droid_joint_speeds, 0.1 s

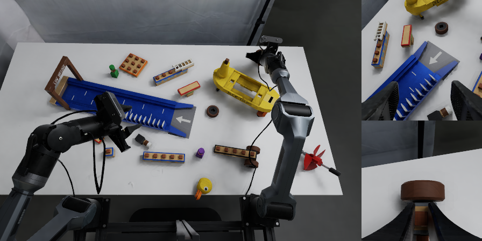R joints 10 144 -115 -17 21 18, 643 -394 51, 71 -16 -69, -22 -98 0, 13. L joints -20 60 -55 -33 51 61, 244 127 270, 49 -59 -65, -85 -49 -20, 53. Camera -6 2 851, 38 -2 -92, -1 -100 2

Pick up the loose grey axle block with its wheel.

[0.01, -0.13, -0.05, 0.09, 0.19, -0.12, 1.00, 0.00, 0.00, 0.00, 0.00, 0.00, 0.00, 0.47]
